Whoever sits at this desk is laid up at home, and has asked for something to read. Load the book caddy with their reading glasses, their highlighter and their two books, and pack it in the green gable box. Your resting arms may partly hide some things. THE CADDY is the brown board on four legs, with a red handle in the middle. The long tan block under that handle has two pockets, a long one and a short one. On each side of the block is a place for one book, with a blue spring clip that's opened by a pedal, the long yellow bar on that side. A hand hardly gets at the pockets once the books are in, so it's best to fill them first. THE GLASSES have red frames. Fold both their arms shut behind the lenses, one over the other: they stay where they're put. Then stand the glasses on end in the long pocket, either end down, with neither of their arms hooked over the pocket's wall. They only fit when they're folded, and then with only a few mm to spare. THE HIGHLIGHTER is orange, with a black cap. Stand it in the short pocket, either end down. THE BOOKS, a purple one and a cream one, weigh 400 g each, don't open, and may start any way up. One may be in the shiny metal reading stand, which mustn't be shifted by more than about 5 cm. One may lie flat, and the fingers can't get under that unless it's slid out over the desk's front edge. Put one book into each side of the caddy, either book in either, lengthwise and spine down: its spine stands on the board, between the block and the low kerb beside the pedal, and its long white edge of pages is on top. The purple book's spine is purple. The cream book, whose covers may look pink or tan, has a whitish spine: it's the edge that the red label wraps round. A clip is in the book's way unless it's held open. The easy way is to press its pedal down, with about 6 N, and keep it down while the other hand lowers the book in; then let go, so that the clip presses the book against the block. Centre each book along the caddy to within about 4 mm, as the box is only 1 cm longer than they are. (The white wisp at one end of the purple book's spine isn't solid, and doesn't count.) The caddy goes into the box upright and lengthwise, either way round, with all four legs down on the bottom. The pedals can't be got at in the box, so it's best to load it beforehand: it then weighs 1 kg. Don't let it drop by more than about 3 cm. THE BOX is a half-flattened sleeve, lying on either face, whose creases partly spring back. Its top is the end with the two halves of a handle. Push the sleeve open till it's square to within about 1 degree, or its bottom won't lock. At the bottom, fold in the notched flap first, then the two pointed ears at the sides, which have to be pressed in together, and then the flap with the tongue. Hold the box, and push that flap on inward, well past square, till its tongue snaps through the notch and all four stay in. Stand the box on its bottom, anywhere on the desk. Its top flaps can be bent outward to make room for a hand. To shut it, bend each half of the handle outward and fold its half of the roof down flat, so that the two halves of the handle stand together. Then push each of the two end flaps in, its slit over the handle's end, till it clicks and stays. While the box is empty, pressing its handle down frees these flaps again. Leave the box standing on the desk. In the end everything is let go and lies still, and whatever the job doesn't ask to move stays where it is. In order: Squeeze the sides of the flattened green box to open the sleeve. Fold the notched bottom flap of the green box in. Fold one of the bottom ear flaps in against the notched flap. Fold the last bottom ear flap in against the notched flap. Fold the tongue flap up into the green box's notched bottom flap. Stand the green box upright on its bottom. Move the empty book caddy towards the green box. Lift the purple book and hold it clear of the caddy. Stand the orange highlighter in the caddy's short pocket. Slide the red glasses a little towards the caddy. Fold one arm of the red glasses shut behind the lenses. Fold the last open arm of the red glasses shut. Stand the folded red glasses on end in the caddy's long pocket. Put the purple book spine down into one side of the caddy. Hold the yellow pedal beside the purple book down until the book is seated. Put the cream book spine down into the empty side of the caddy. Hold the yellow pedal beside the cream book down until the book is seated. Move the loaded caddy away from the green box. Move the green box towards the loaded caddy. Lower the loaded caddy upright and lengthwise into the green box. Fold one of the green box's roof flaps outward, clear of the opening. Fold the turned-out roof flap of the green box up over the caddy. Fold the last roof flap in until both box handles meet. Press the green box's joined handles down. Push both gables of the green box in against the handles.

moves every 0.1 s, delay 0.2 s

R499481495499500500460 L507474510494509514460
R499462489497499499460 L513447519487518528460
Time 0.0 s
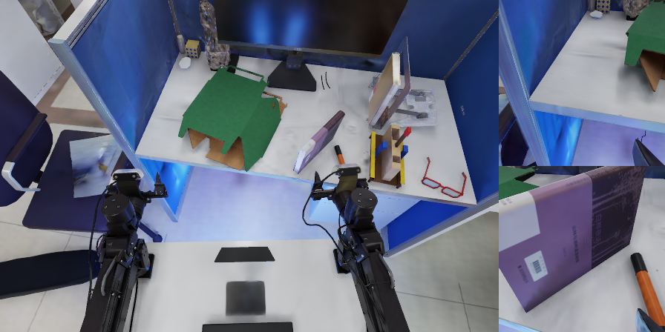C560 R559688358484528595599507515088 L416687353495524597600500505088

R493451491492498498460 L518431534488526535472
R487457495486497497460 L519440540488528536491
R479464505480497495460 L521460549487530535500
R474468512476497494472 L521468556488531533500
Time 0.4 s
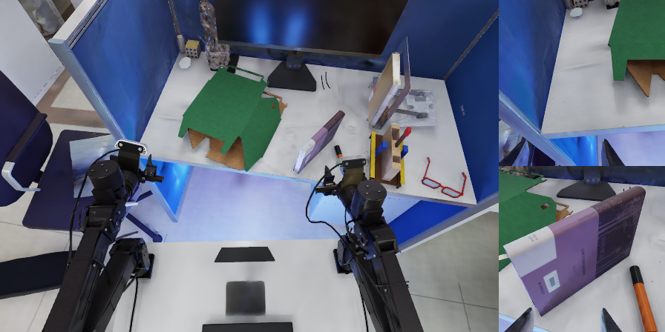C560 R557674355482535592598506517036 L420667363505539592594529482048

R467480523474496493490 L521484563489533530500
R464491530474496493500 L521493565491533527500
R459504539474496493500 L520508566492533523500
R456510544475496494500 L519517564494533521500
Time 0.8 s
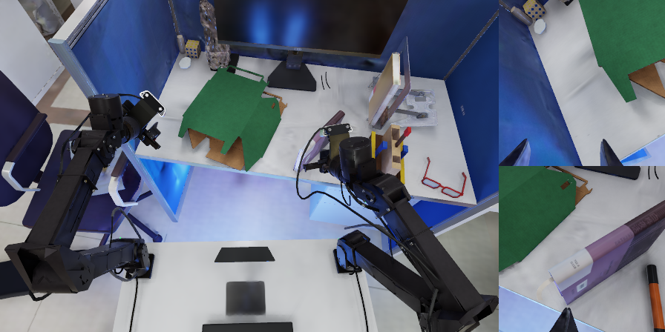C560 R545662361481562576597502523000 L426657387518560578563554444047

R454513545477495495500 L519530560495533518500
R453514544477495495500 L518537557495533516500
R461518537480496496500 L517546549496532512500
R469523529483497496500 L516550542497531510500
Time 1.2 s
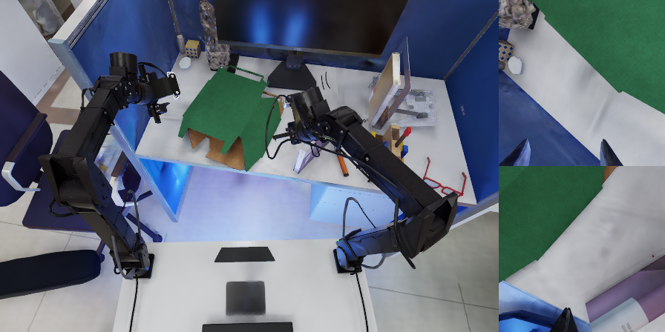C560 R527666379485584552596499528000 L431665414529573562521558421047

R481530518488498497500 L514551533498528508500
R489535510493499498500 L513548526499526506500
R496538506497499500500 L511542517499522504500
R497540506 L510538512499520502500
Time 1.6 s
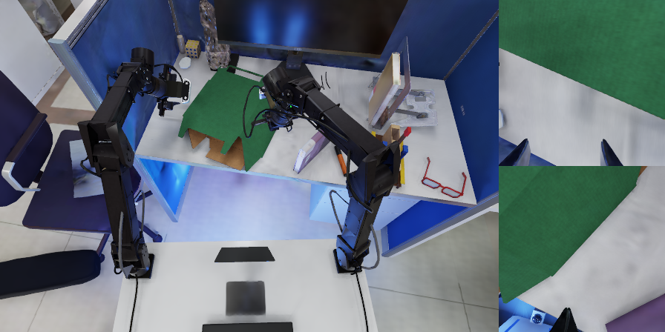C560 R516676389490593535595499531000 L435686431538580546485554417047

R498541507 L506521505500512500500
R498540507 L504505499500506499500
R499539507 L503494498
R499537507 L503493498
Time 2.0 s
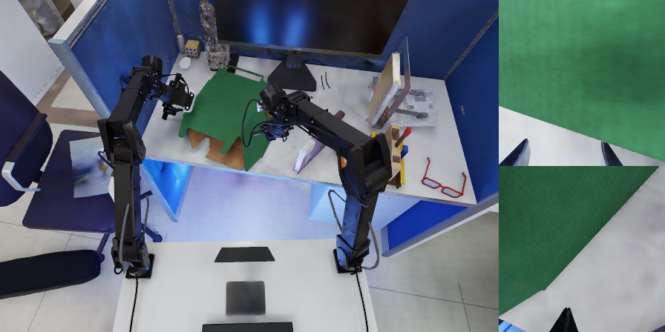C560 R515692391490594532595499531000 L437700436543583536467552421047

R498521505 L503495497
R498507503 L503495497
R498498502 L503495497
L503495497
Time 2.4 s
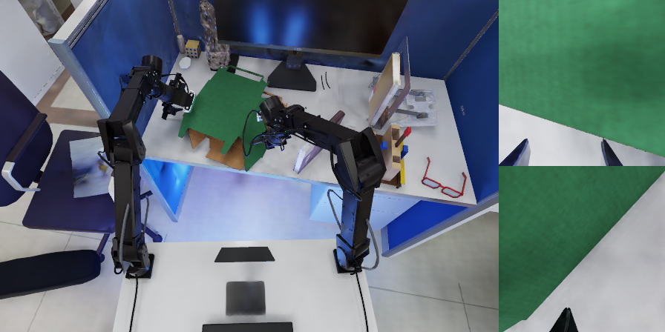C560 R516704392490594533595499531000 L437700436543583537466552422047

L503494498
L503494498
L503494498
L503495497
L503495497
R499503500 L507496496
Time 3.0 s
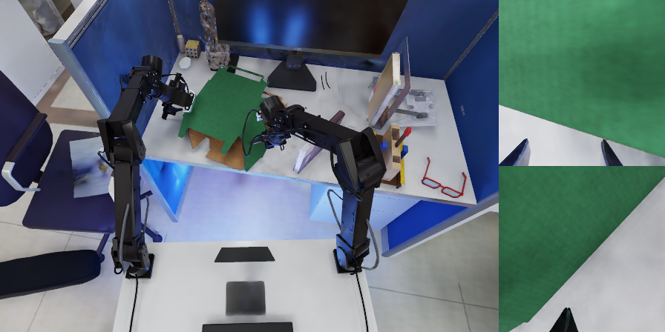C560 R515704393489594533595500532000 L437700436543583537466552422047

R497508501 L511496495500502497500
R496511502500501500500 L514496494500502497500
R496514501 L515494494501501497500
R497514500 L514494495501501497500
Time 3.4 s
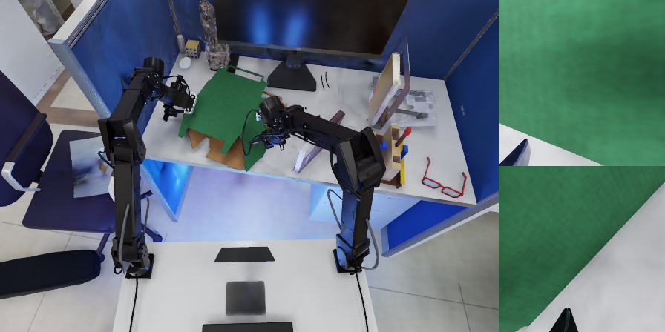C560 R515705393489594533595500532000 L439701435543583535465552422047

R497514501 L513494496
R494508502506499503500 L515490494500501496500
R491503502513498506500 L517486492499502495500
R487496505518496508500 L519483491499503494500
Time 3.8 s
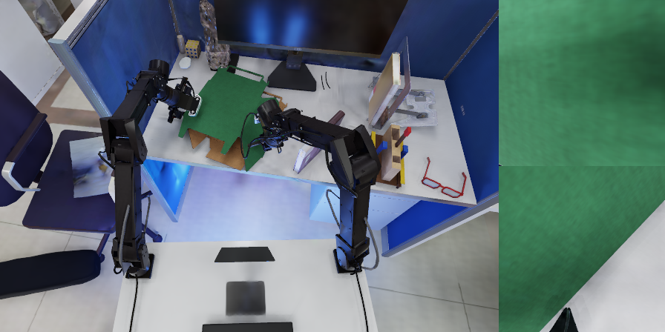C560 R513710394488593534595500532000 L443702434545582535465552422047

R483492509521496509500 L519483490498504493500
R478491510521495510500 L518484490498504493500
R474491510521493511500 L518485490498504494500
R473492508520492512500 L519486489498504494500
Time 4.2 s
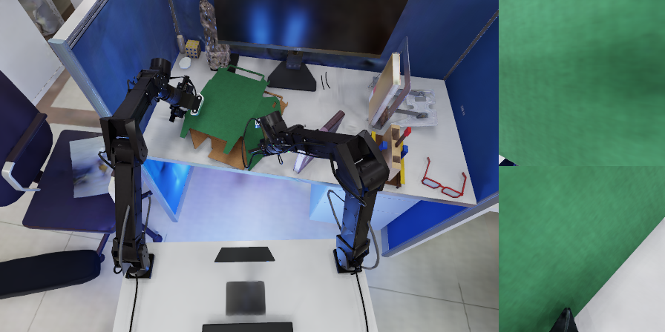C560 R512711394482585550594500534000 L445699433546582535466553422047

R473494506520492512500 L521486488498504494500
R474496503519491511500 L523488487497505494500
R474498500517490511500 L525490486497505494500
R475501498516490511500 L527491484496506494500
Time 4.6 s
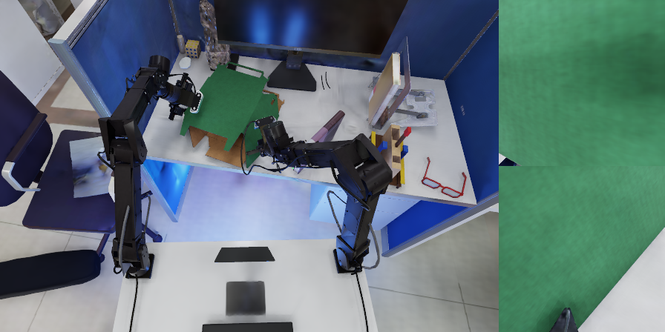C560 R509708398473567569593500536000 L445697434545581537467554423047

R475502496516489511500 L529492482496506493500
R475503493512488509500 L532494481496507493500
R475505491508488507500 L534495480495507493500
R476506489502488504500 L536496479495507493500
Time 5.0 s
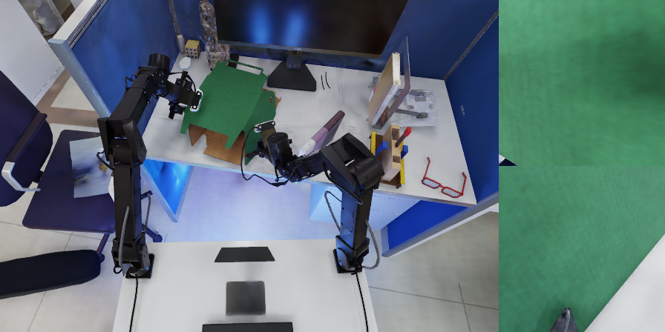C560 R506707401466545583593500538000 L445695434544581539468555423047

R477507487498488503500 L535498478495507493500
R477509486496488502500 L533499480495507494500
R477509486496488502500 L531500481495506494500
R477510486496488502500 L527501483495505495500
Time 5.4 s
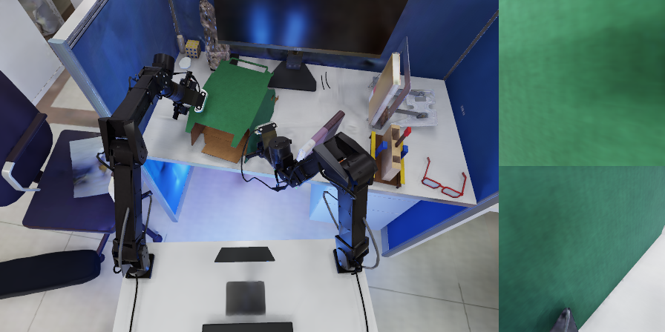C560 R506706402465538586593499538000 L450693432546580539467556424046

R477510486495488502500 L524501485495505495500
R476508486496488502500 L519501487495504495500
R479505488497489503500 L515500488496504495500
R492502490498493502500 L504499494496504495500
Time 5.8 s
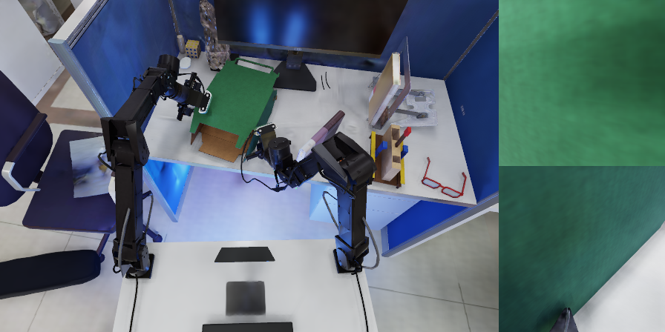C560 R505708401463540584592500540000 L453693430547580537466555424046

R501500489498495501500 L495497498496504495500
R507492490499498500500 L487496502497504496500
R513484495500502499500 L480495506498502498500
R510470497 L486496503
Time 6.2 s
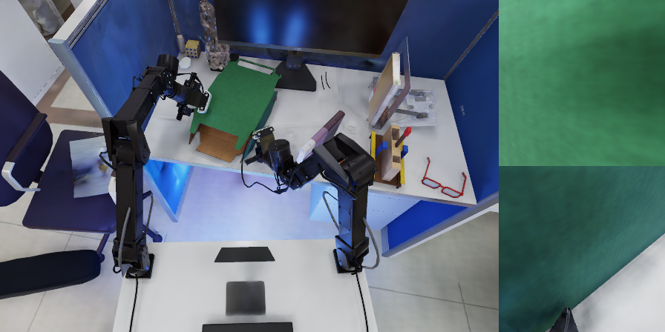C560 R504708397458542580589502546000 L453693430550580534466554423046

R506460498 L497498497498502498500
R503453499495497496500 L505498495498502498500
R503453499490494493500 L505496496499502498500
R500460499484488489500 L504497496
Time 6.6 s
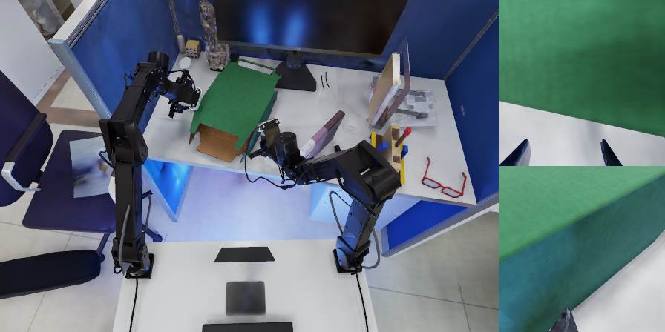C560 R506695397458542581589501545000 L447693432549580534466553423046

R497469499480485487500 L503497497
R486485507481486488500 L503497497
R476498515485490491500 L503497497
R471507522488492493500 L503497497
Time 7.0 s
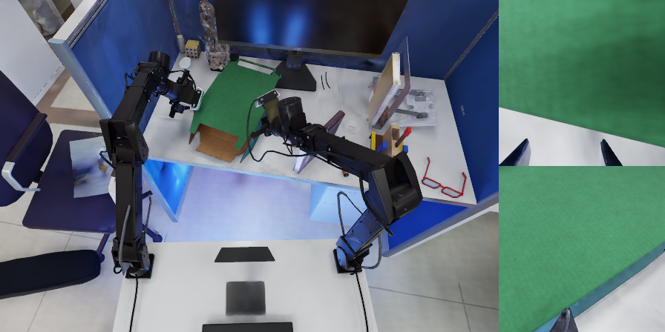C560 R505676400454557568583499556000 L447693432549580533466553423046

R468504525490493494500 L503497497
R469500525492494495500 L503497497
R471502522492494495500 L503497497
R484504510494496497500 L503497497
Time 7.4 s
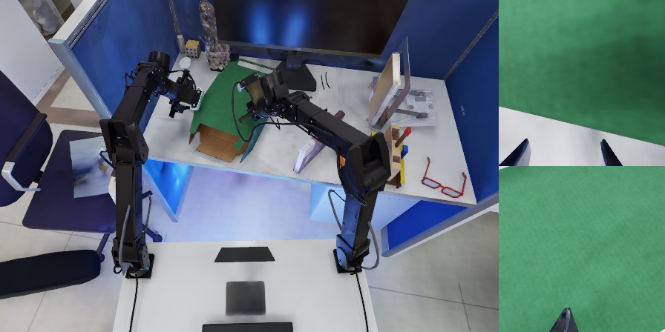C560 R494675410454570555577499564000 L447693432549580534466553423046

R495505500497498499500 L503498497
R499502497 L502498497
R498500499 L502498498
R498498500 L502498498
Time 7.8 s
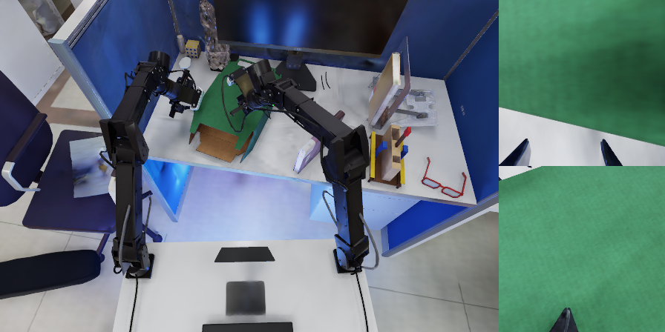C560 R488677414455575549574500567000 L447693432550580533466553423046

R498498500 L502498498
R498499500 L502498498
R498498500 L502498498
R498498500 L502498498
R499498500 L502498498
R498498500 L501499498
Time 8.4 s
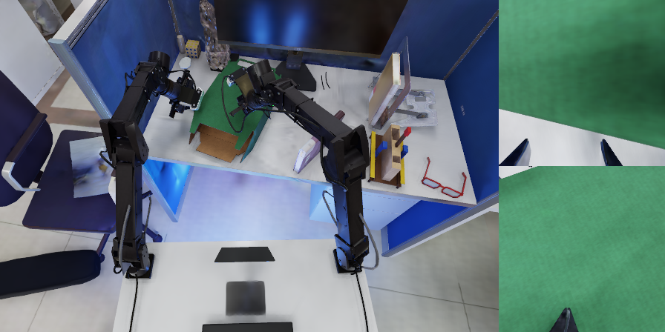C560 R488677414455575549574501567000 L448693432550580533466553423046

R498499500
R498499500 L500498499
R499498500 L501497500
R499499500 L501497500
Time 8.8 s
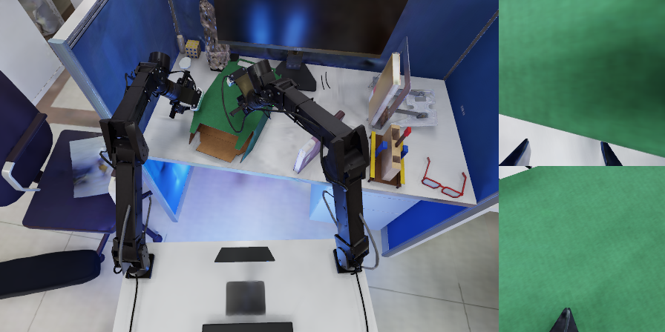C560 R488677414455575549574501567000 L448693432551580532466553422046

R498499500 L500497500
R498498500 L500497500
L500497500
L500497500
R499499500 L500498500
R499499500 L500498500
L500497500
L500497500
L500498500
L500498500
R505506504500499500500 L494481490
R511513509500497500500 L488464480
R511519506499498499500 L486457474500496499500
R508522502498500498500 L487462473498492498500
R504525496495500496500 L491478473494483496460
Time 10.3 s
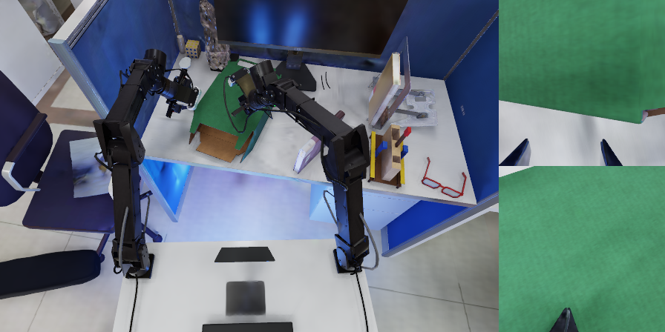C560 R490678415453574548573501569000 L446685427551580532466553422046

R504526494494500495500 L495487473491476494460
R508530491492501494500 L498496476490466491468
R512539488489502492500 L501501478489460489488
R509537489489502492500 L502504480489457487500
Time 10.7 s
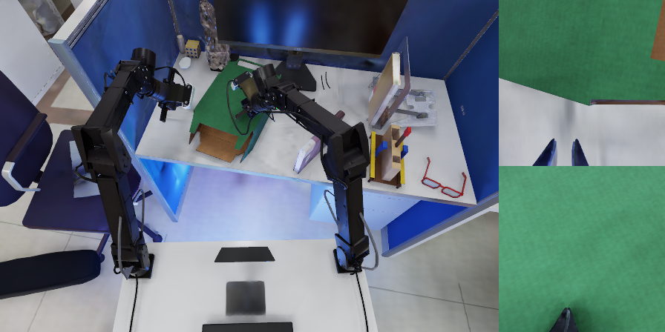C560 R491683415454575547572501569000 L443677415549580536487548413006

R506535489490501493500 L502504481490456485500
R508535489490502492500 L501504481492455482500
R510535488489502492500 L501503481493455480500
R512535487489502492500 L501502483495457479500
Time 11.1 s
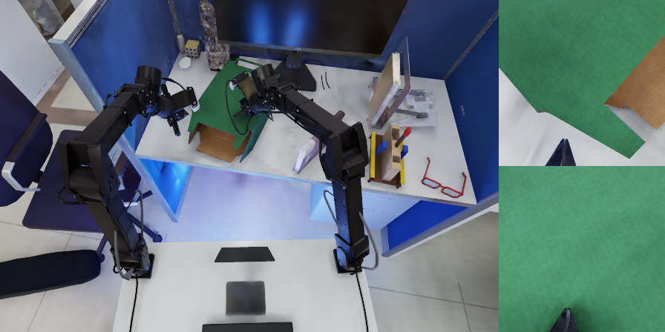C560 R490683416453574547572501570000 L446680404540579547538532413000

R513535486489502492500 L501502484496459478500
R513535486489502492500 L500501487497464479500
R514535486489502492500 L499500490498468481500
R514535486489502492500 L498498497500480488500
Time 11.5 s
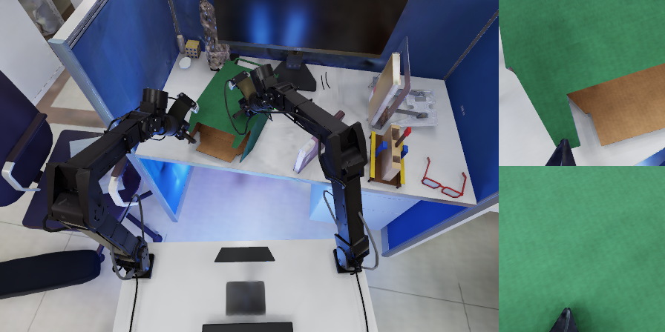C560 R489683416452574548571501570000 L447682394532574559580512442000

R514535486488502492500 L498497502501490495500
R514535486488502491500 L497497505502495499500
R513535486488502491500 L497498504502497500500
R514535486488502492500 L497498504502497500500
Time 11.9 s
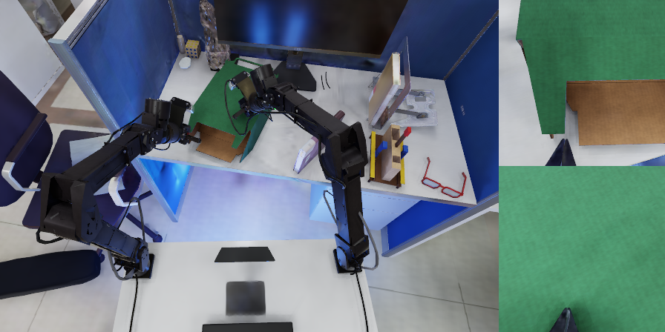C560 R489683416452574548571501570000 L448683391529571564591499459000

R514535486489503492500 L497498504
R514535486489502492500 L497498504
R514535486489502492500 L497498504
R514535486488502491500 L497498504
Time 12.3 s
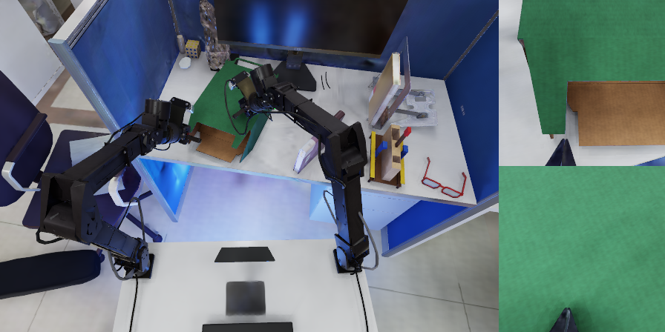C560 R489683416452574548571501570000 L448683391529571564592499460000

R514535486488502492500 L498498503
R514535486488502492500 L499499502
R513535486489502492500
R513535486489502492500
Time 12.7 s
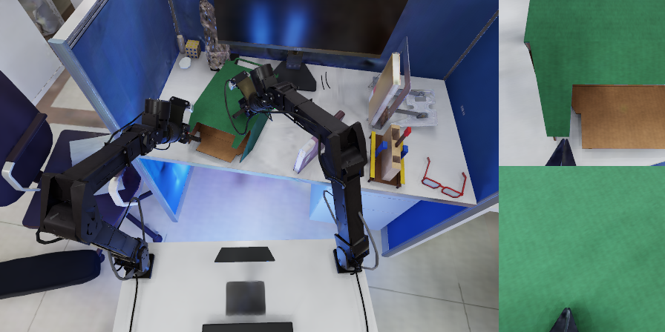C560 R489683416452574547571501570000 L447682392528570566592500462000

R516535486489503491500 L502506507
R518536485488503491500 L505514514
R519536485488503491500 L506520516504500499500
R520537484488503490500 L507519515508500497500
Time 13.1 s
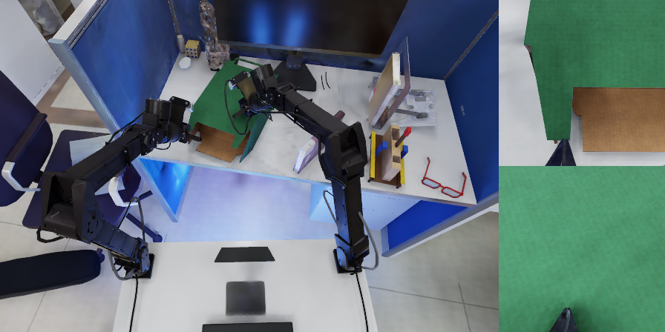C560 R489683416452574548571501570000 L447684394527570566592500462000

R519537483488503490500 L507518515514500494500
R519537483487503490500 L507518515517500492500
R518536484487503490500 L508516517520501491500
R518537484487503490500 L509513519520501490500
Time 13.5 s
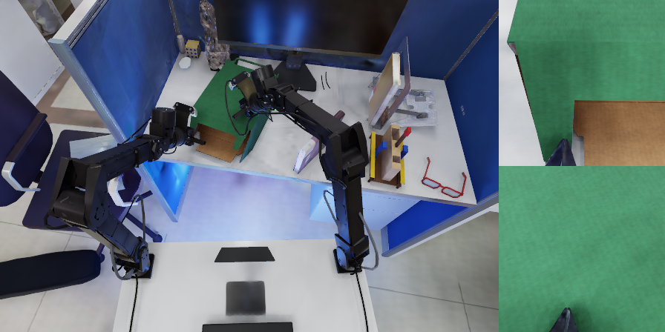C560 R489683416452573548571501570000 L449692398530561573593500462000

R518537484487503490500 L510509521521501490500
R517537484487503490500 L510506522521500490500
R517537484487503490500 L510502521520500491500
R517537484487503491500 L509499520519500491500
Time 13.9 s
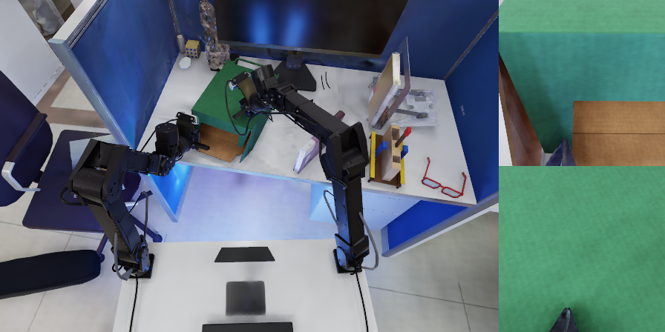C560 R489683416452574548571501570000 L452700405535539585592500462000

R517537484488503491500 L507496513513500494500
R517536484488503491500 L504494506507501497500
R517536484487503490500 L492495481503501499500
R517537484487502490500 L482497459
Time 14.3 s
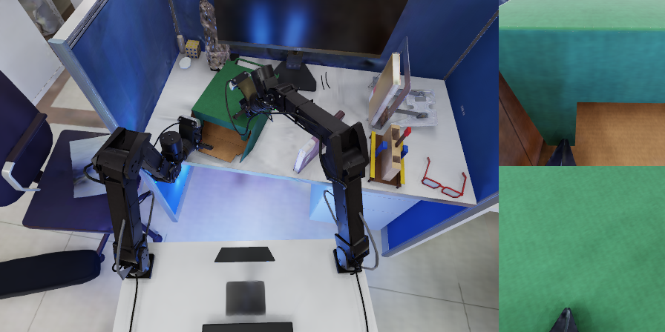C560 R489683416452573548571501570000 L454701411537521591593500462000

R517537484487502490500 L475497451501502500500
R516536484488503491500 L474495455501503501500
R516536484488503491500 L470497478495510505500
R517537485488503491500 L466499499490518508500
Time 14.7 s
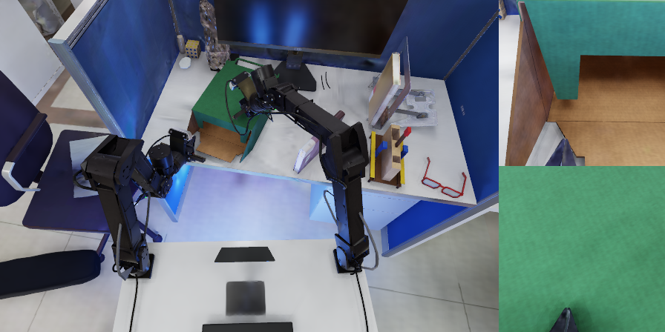C560 R490683416453574548572500570000 L448701396538520590592499462000

R517537485487503490500 L477505513488518509500
R516537484487502490500 L493511515487517507500
R517537484487502491500 L511510518492511504500
R517536485488503491500 L519508519496506501500
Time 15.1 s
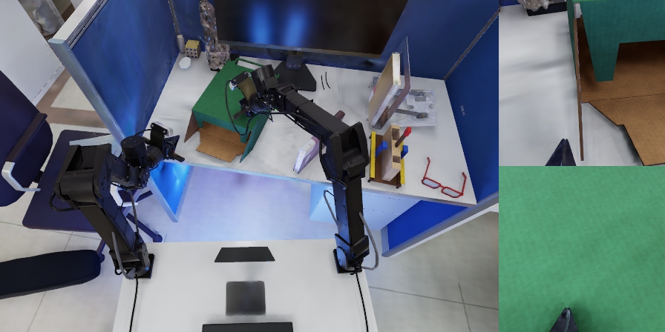C560 R490683416452574548572500570000 L436699398549531582585501448000

R516536484488503491500 L527507511500503499500
R516537484488503491500 L528505504503501497500
R517537485488503490500 L530503503506500495500
R517537485487503490500 L533501503508500493500
